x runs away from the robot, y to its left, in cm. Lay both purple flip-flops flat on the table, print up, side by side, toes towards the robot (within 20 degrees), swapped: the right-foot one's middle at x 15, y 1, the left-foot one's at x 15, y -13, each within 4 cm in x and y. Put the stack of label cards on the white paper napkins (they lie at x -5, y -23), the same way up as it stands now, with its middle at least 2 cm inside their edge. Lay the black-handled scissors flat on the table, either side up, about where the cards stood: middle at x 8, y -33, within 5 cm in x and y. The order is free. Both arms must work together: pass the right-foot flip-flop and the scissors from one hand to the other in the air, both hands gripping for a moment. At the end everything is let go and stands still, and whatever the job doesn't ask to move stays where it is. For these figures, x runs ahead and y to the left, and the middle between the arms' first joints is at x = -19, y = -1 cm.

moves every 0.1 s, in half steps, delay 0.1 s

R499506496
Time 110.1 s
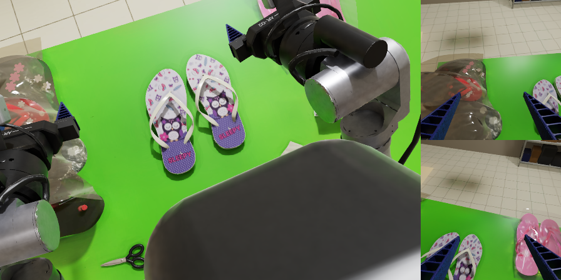C578 R522664348456555571583496555104e575663255 L424668301479558579597501525104e454664199

R499512491498502499500
R493540472489506494500e521500490
R487564453484510492500e523500485
R482590432478512490500
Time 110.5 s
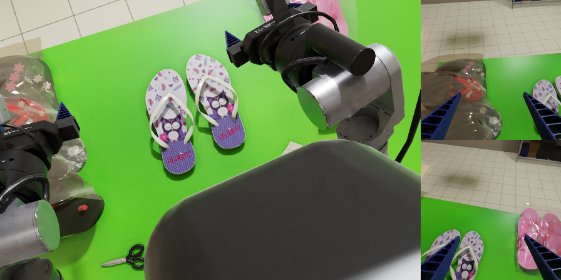C578 R521670344461560570586496550104e575663252 L424668301479558579597501525104e454664199

R478606420474516489500
R476612415472516490500e494504459
R476614415471516492500e503500474
R481614418474516490495
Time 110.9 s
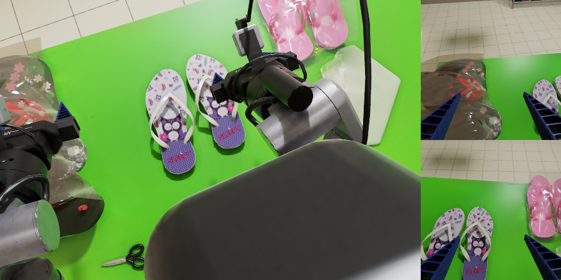C578 R518692328475574562592499538104e573664244 L424668301479558579597501525104e454664199

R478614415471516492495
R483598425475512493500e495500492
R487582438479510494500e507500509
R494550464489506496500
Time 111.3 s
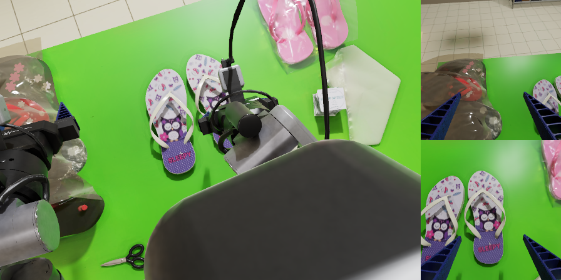C578 R515712313485585550596501528099e572664240 L424668301479558579597501525104e454664199

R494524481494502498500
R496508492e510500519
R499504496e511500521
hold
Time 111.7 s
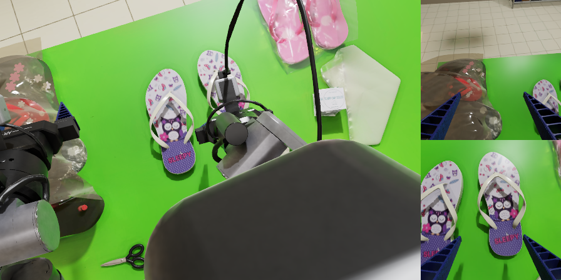C578 R514715311486586548596501527099e573664242 L424668301479558579597501525104e454664199

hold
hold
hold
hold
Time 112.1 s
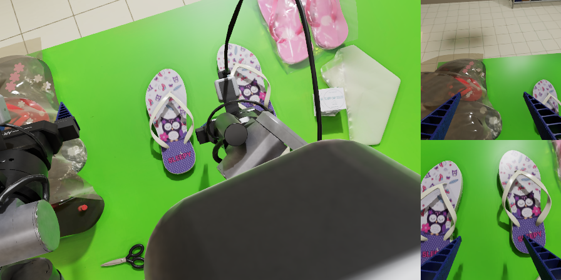C578 R514715311486586548596501527099e573664243 L424668301479558579597501525104e454664199

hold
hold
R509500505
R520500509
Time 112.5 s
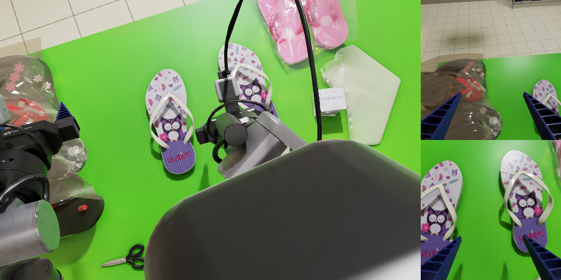C578 R514716310486587548596501528099e576663244 L424668301479558579597501525104e454664199

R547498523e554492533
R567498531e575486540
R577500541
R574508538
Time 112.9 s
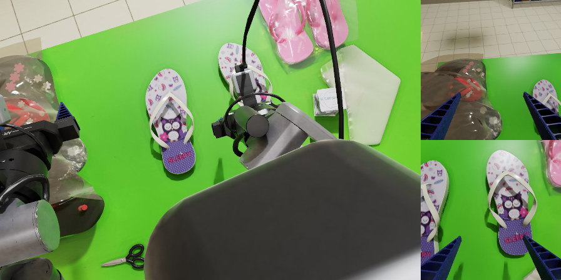C578 R526716316485587548596501528099e585662247 L424668301479558579597501525104e454664199

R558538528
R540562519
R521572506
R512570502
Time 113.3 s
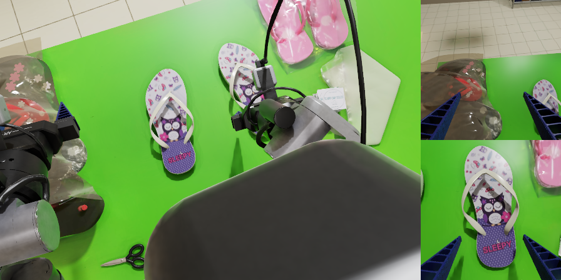C578 R533725320485586549596501528099e591660247 L424668301479558579597501525104e454664199

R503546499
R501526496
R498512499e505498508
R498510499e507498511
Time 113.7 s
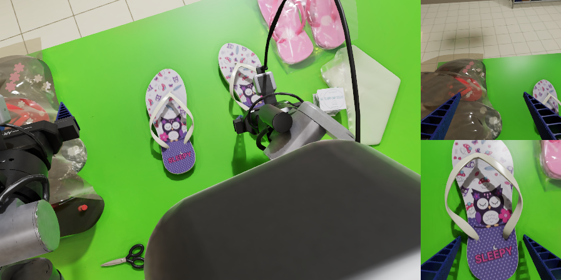C578 R534733320486586548596501527099e591660246 L424668301479558579597501525104e454664199

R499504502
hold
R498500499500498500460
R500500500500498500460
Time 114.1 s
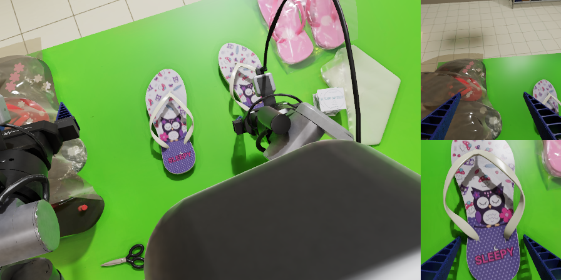C578 R534734320486587548596500528085e592660247 L424668301479558579597501525104e454664199

R499498502500500500460
R499498502500500500460
R500498500500500500460
R500500500500500500460
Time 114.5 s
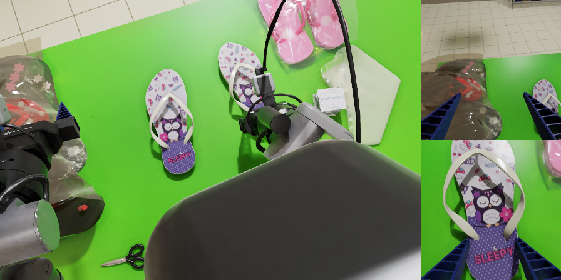C578 R534734320486587548596500528069e592660248 L424668301479558579597501525104e454664199

hold
R500488500
R500476500 L500502500496500499500
R499450502 L500510500488500498495e450488509
R501430503502498501490 L498516499481500495495e429480519
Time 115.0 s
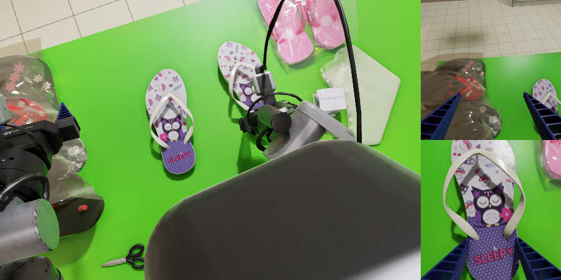C578 R534729319486587547596500528069e594659248 L424669301480561576597500526102e451663202

R490426492502478501490 L503526499467502492489
R483434481502460501490 L504532499459500489492
R472460466502434501490 L520536497451500488486e440456589
R464484453500414500490 L537540492445500486489e394422574
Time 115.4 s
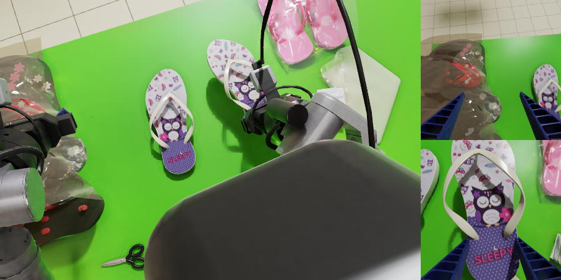C578 R530717315472586542583501555069e601654254 L426676300486582556597499526088e437654213

R464496446501408498490 L570540483445502488484
R462496448502406501490 L593542472442500489489
R462500446500406500490 L614544467443488488485e468398605
R467502450501408498490e500464575 L620540469445474488490
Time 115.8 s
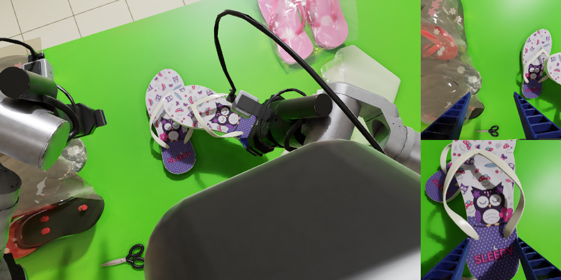C578 R522716303451586513527501596069e610645266 L447685295497598518595498531068e424638230

R474502465501430498490e486480555 L622540470447458483485
R481502476500450500490 L629540468447444476489
R492502486500474500490 L626536469455440473486
R499502497501492498490 L626532469462438471491
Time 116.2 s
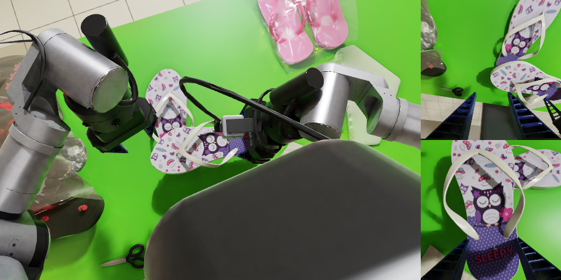C578 R517716297450586494488500599069e609641275 L474693289514598483577499564049e432634244

L607526475475440474491e519528490
L589520479484446479495e494524475
L548512486491468488500
L525504490496484494500
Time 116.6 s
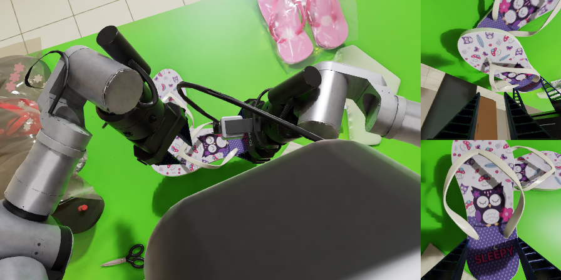C578 R517716297450587494487500599069e609640276 L492697285536591480549500587041e436639243

L510500497499492497500
Le489490502
Le490486505
L496498501
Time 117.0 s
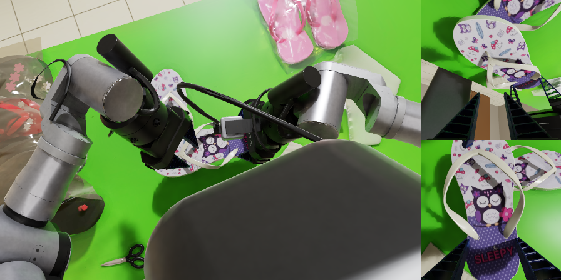C578 R517716297451587493487500599069e609640276 L494697285538590481545499589041e436639242

hold
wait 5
L501510496
L504520495
L510536491
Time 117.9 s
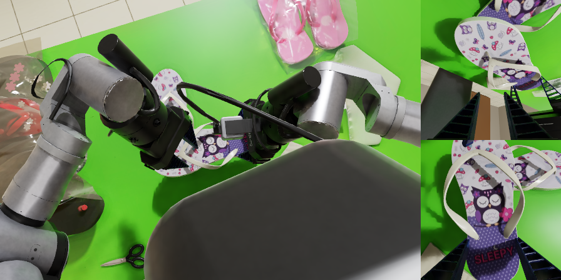C578 R517716297451587493487500599069e609640276 L494699284538591481546500589041e435639242

L513548488501500496500e496508488
L512544490e493504491
L505534491
L508520495
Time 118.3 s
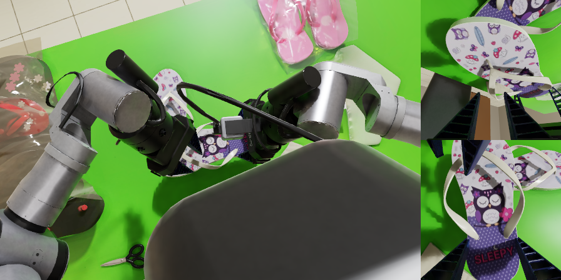C578 R517716297451587493487500599069e609640276 L496707282539590482546498589041e435641240

L505514498
L502506501500498500460
L500504500500498500460
L502502501500500500474
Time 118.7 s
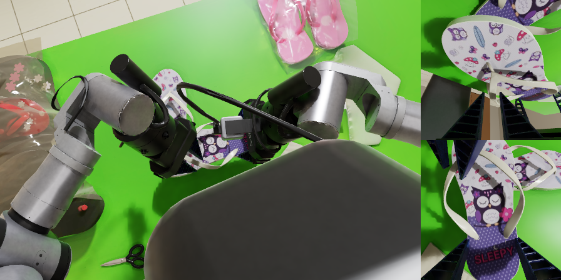C578 R517716296451587493487500599069e609640276 L497708282539590482545498589010e436641240

L500502500500500500490
L498502499500500500491
L498502499500500500491
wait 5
R500500500500502500532
R500500500500502500532
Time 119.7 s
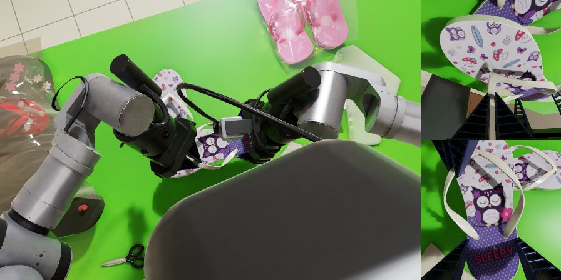C578 R517716297451587494487500599074e609640276 L497708282539590482545498589010e436641240

R500498500499500502526
R499496497499500502507 L504498501
R500482500 L497496497500496500491
R501468498499500497500 L490494492500494500491
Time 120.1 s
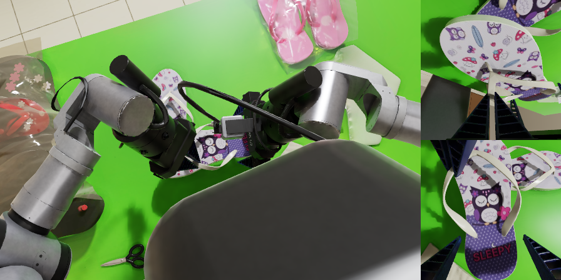C578 R517715297450587494488500599100e609640277 L496708281539590482544499590010e433642237

R498464499501500492500 L459488472502478501491
R497466501503500486500 L436480453502464501491
R482480498502514482500 L408476432500452500491
R468494495502530477500 L398468422501444498491
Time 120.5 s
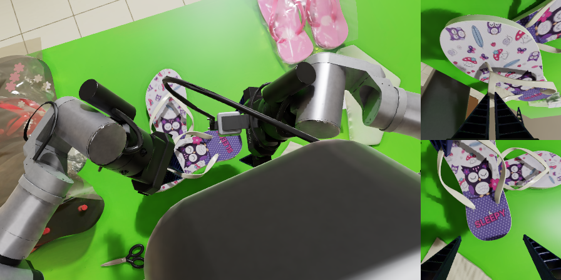C578 R517709298460591498494500600100e602641280 L483705273542591492521500598010e422640220

R445498486498552476500 L388468416501440498491
R430498487496572475500 L390466415503440499491
R420508486491580478500 L387468414500440500491
R421518488487582476500 L389468415500440500491
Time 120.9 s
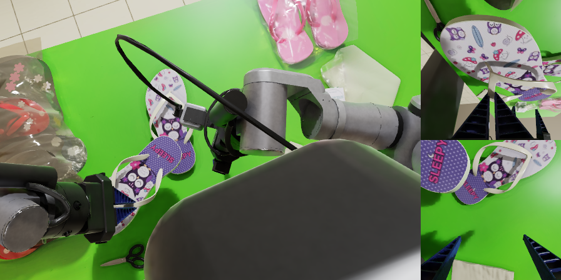C578 R505709296479597510543500590100e578649282 L459699255541590510476500597010e410629187

R424528487483584477500e356502498 L403474428500448500491e510412363
R424532487482586480500e368484501 L419480436498456499491e526432393
R436532494484576486500 L450486463500472500491
R444532495484566490500 L473492480499486502491
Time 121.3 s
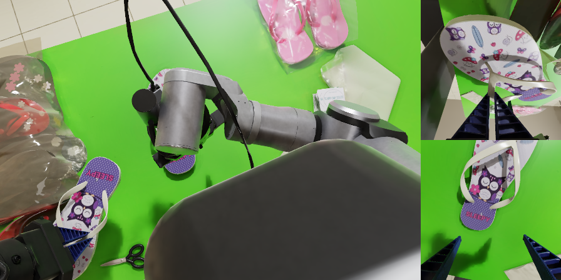C578 R489715294497600505587501549100e553650281 L442695243536591522447500585010e411615165

R465522496489542494500 L493494495
R484512498494520498500e483480517
R494506500498508499500e499486521 L501498503
R502504505 L501498503
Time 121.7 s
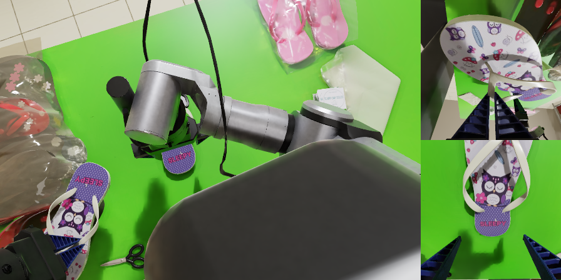C578 R484718293499600500595501530100e544648281 L441695242535591523446500584010e412613162

L501496504
L501498503
hold
hold
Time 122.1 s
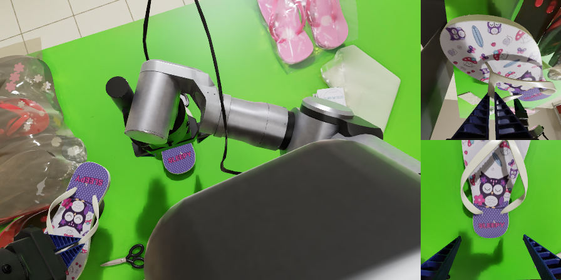C578 R484719293500600500595500530100e544647281 L441694242535591523445500584010e412613162

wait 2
R499512502
R496524505
R497546508500502500500
R497560509500504500500e492488510
R502556505e493486514
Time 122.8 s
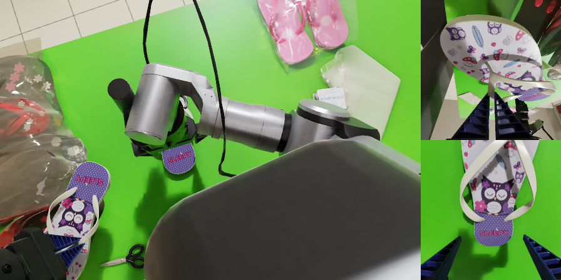C578 R482727293498600499596502528100e543647281 L441694242535591523445500584010e412613162

R509544512
R506530502
R503518499
R503512499
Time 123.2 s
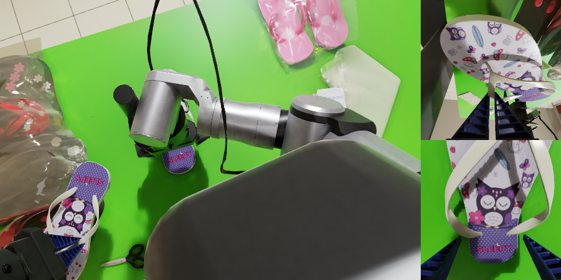C578 R483733295499600500596501528100e542645282 L441694242535591523445500584010e412613162

R503508499e499488515
R501504498500500500460e499486519
R505500510503500499460
R503500503501500498460
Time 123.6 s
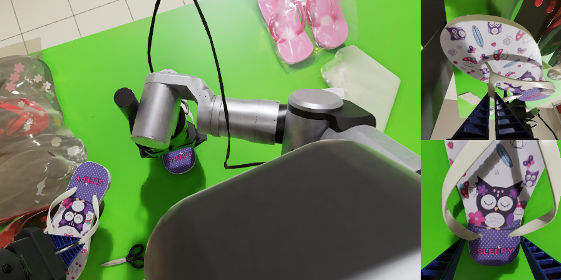C578 R483734295499600500596501528071e541644284 L441694242535591523445500584010e412613162

R501500503501500498460
R500500500500500500460
R500500500500500500460
hold
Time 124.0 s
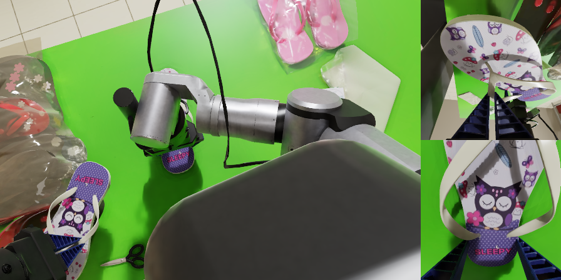C578 R483734295500600500596500528071e541644284 L441694242535591523445500584010e412613162

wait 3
R500484500
R501470498
R497446501
R495428502
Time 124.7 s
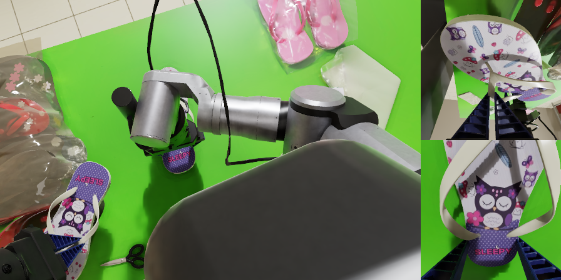C578 R484729294501600500596499528071e543643286 L441694242535591523445500584010e412613162

R490436503501510503490e510476531
R489452500501520503490e507476528
R490478503502534501490
R485492499500550500490
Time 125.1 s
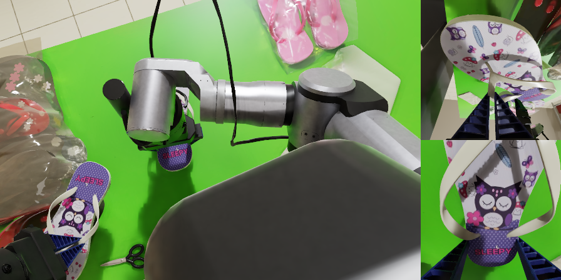C578 R482719295500600501599500512071e544640289 L441694242535591523445500584010e412613162

R480498503500570500490
R475500510499582502490
R479500522499592502490e492496499
R482500532497598501490e492492504
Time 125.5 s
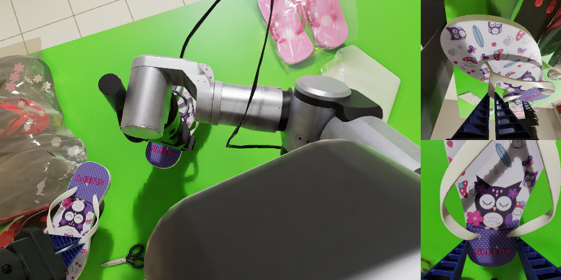C578 R478719296500600500589500454071e542641288 L441694242535591523445500584010e411613162

R492500550500598500490 L501500503
R498500552500600500490 L504500506
R512500555500602500490 L521500523500490500491
R520500561500602500490 L539500540500482500491
